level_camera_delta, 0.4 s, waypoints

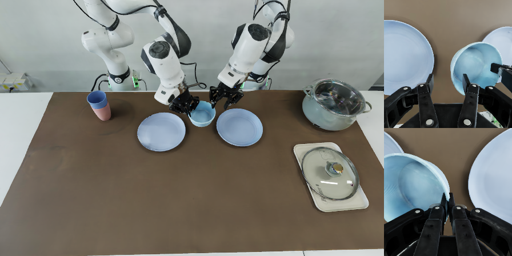R 2 754 619, 27 96 5, -96 28 -9, 3. L 130 715 631, -24 97 -4, -96 -24 -10, 52. Camera 899, 2 81 59, 100 -2 0

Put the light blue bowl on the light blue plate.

R498500496498499503497 L493503495502500500501
